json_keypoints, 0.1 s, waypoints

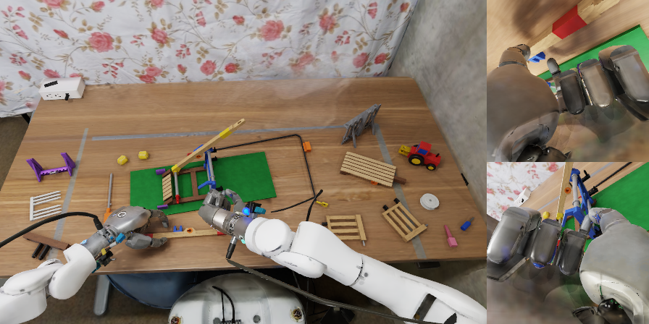R 469 13 111, 97 -9 -25, -2 -97 25, 0, tips -35 -162 231, -36 -165 233, -19 -147 138, 2 -149 134, 22 -157 126. L 397 193 26, 1 -41 -91, 100 1 0, 28, tips -72 150 226, -72 188 226, -35 155 127, -17 158 124, 2 165 116. Camera 33 -8 896, 56 -3 -83, -6 -100 0
{"right": {"points": [352.8, 23.1, 141.1, 468.8, 22.5, 108.9, 468.4, 3.2, 113.9], "thumb": [-34.5, -162.2, 231.0], "index": [-35.8, -165.5, 232.9], "middle": [-18.6, -147.5, 138.3], "ring": [2.3, -149.3, 133.7], "little": [22.3, -156.6, 126.0]}, "left": {"points": [396.7, 242.7, 134.9, 421.4, 193.7, 25.6, 373.3, 193.0, 25.6], "thumb": [-71.6, 150.0, 225.6], "index": [-71.7, 187.9, 226.3], "middle": [-35.1, 155.0, 127.3], "ring": [-16.7, 158.2, 123.7], "little": [1.6, 164.7, 116.3]}}

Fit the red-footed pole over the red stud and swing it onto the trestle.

{"right": {"points": [353.1, 22.8, 141.4, 469.1, 22.1, 109.0, 468.6, 2.8, 114.0], "thumb": [-35.0, -161.4, 231.6], "index": [-35.6, -164.9, 232.6], "ring": [2.2, -149.3, 133.6], "little": [22.3, -156.7, 125.9]}, "left": {"points": [395.3, 239.3, 124.2, 419.2, 190.0, 14.8, 372.1, 189.3, 15.0]}}
